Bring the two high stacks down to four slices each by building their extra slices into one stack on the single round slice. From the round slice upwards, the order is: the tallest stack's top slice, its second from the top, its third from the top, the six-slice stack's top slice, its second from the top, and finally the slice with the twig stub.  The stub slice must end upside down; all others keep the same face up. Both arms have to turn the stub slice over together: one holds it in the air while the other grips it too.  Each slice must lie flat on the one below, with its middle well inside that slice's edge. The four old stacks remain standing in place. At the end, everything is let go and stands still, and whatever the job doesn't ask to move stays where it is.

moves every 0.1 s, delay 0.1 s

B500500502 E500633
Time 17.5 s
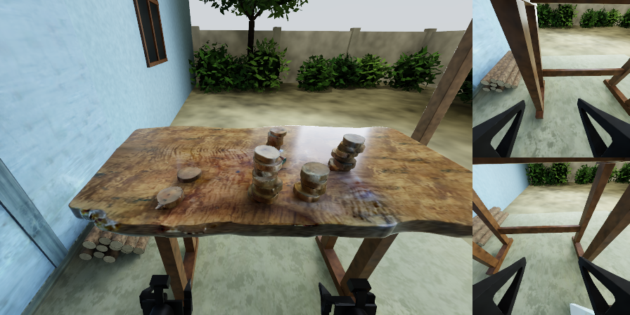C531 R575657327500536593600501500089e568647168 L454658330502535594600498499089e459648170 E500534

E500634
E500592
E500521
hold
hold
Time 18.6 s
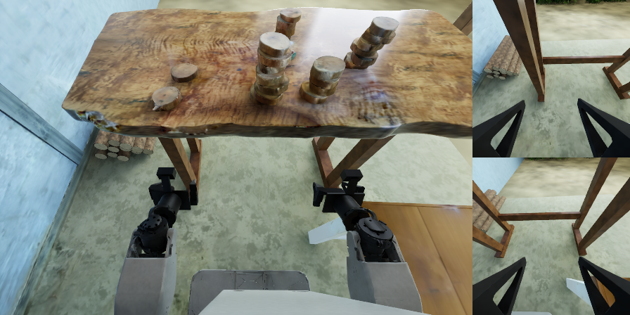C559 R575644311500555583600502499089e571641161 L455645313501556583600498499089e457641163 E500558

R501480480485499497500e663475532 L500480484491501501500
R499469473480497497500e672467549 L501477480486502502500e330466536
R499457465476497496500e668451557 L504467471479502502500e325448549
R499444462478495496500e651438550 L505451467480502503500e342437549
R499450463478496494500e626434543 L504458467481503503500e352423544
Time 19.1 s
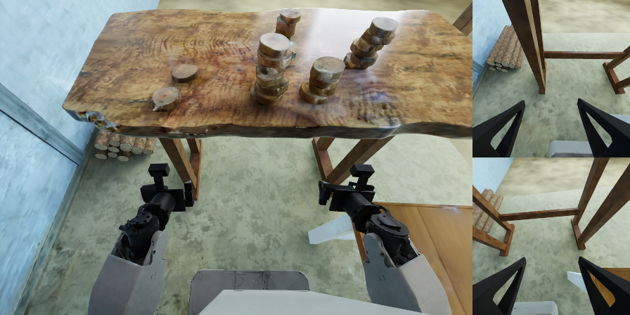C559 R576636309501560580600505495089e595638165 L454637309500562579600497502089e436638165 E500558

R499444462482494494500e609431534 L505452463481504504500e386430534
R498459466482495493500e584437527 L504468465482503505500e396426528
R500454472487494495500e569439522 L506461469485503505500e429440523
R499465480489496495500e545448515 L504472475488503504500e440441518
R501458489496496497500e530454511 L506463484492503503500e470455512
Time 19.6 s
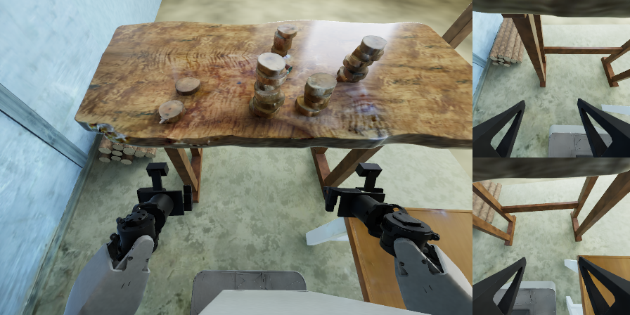C558 R576631300500572570600502498089e619631171 L455633301500571571600498502089e413632170 E500558

R499468497497499498500 L502472493496502502500e481459507
R501462500501499500500 L505464499
R499473500497501499500 L503473500
R501464500500499500500 L504465501
R499472499497501499500 L502472501
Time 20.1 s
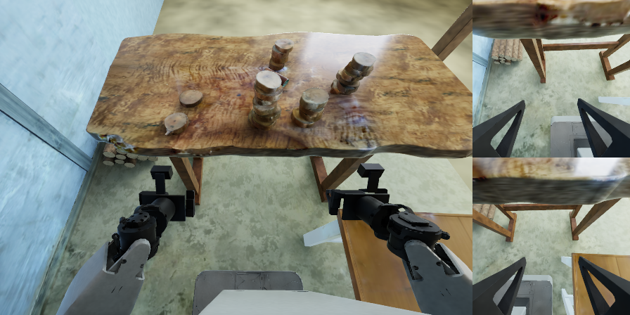C558 R578631302499573568600500501089e628629177 L458635301500574567600500500089e408629176 E500558

R501462501501499500500 L503465501501500500500
R500472501499500500500 L503473500499500500500
R500483501497502499500 L502483501
R501472501499500500500 L503472501498500501500
R499474501498501499500 L502476500
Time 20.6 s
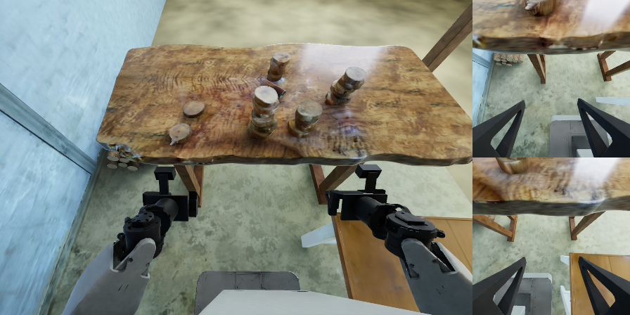C558 R578629303500575566600500500089e628625178 L460633303501575566600500499089e409626177 E500558

R501461503501499500500 L506464501
R499471502498501499500 L504472502
R502463504501499500500 L504465503501500499500
R500471503497501499500 L504473502499499500500
R501463505500499500500 L505466504501501499500
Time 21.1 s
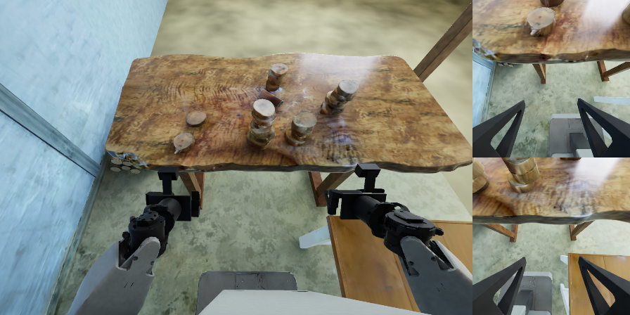C559 R577633302499575566600501500089e627628177 L460638302501575566600500499089e409631177 E500558

R502471505500500499500 L505473503498500500500
R500482503497501498500 L502483503
R501472505499499500500 L505474504500500500500
R500474504498500500500 L503476503499499501500
R502461509499499499500 L506463507502501500500
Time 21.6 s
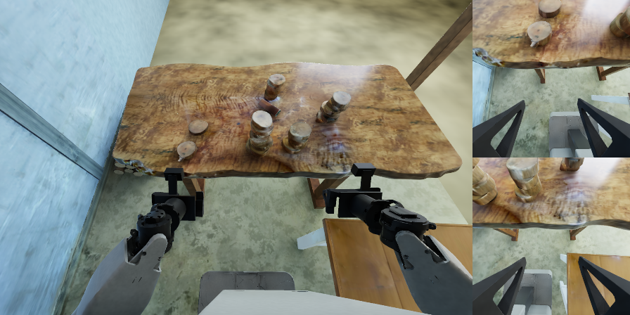C559 R574631300499576565600500501089e626623176 L459636299501576565600500499089e409628174 E500558

R501472506 L507473505499501500500
R502463509500497498500 L507466508501503500500
R501473506 L505474506498501501500
R501463510500497499500 L507466509501502500500
R502474507e523453514 L506474506498501500500
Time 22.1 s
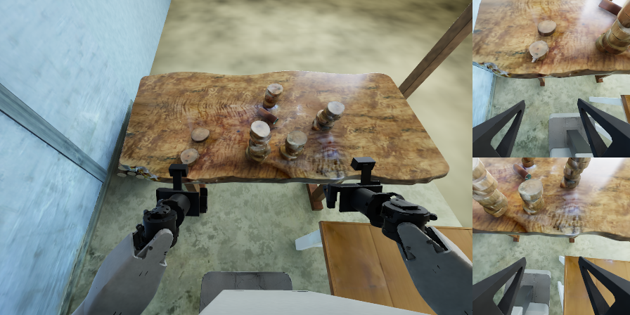C558 R578632306497576564600500505089e634623184 L466638305502575566600500497089e413631181 E500558

R502463512501497499500e528450522 L508467510500503500500
R504473508500497498500 L506475507499501501500
R503463513501497499500 L508466512501503500500
R501474508e524448516 L506475508499501501500
R501465511500497500500e531441525 L510467512499502501500
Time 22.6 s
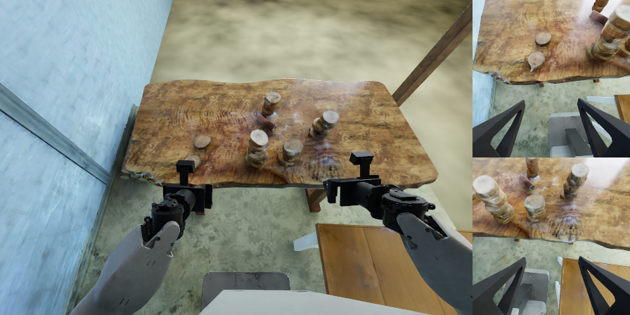C558 R579632314494576564600500510089e645617195 L469640311504576565600499495089e414633188 E500558

R505456516500495498500e534437532 L511459517502504499500
R508463516501497498500 L509467513499502501500
R505460516502497499500 L507464515501502501500
R500478506e518447514 L506477508498500502500
R500474507500498500500e522441519 L511469512500503500500
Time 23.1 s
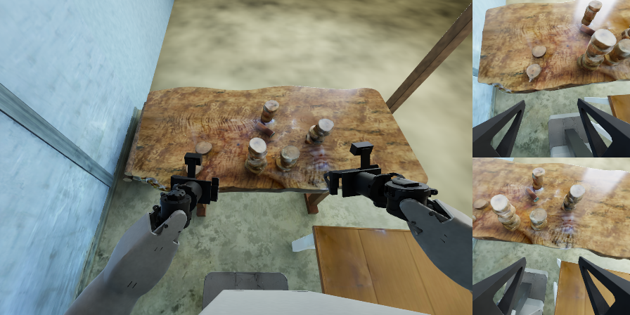C558 R576632316492576564599499513089e648611199 L469641314507575566600500490089e407635194 E500558

R505481506 L506475510498501501500
R507474511501498498500 L509467514501502500500
R501482506e509455510 L505475509499500501500
R499489502e511462511 L504480507
R504491502 L503485504499500501500
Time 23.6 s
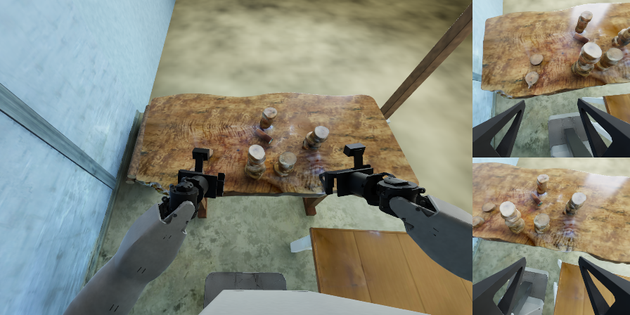C558 R579641320488577563598501517089e659606206 L478647321508576565599500488089e413640203 E500558

R505490504e505480504 L505488503e498487506
R501495501 L503489504500501500500
R501498500 L503490504
L503491503
R499498499 L503490503499501501500
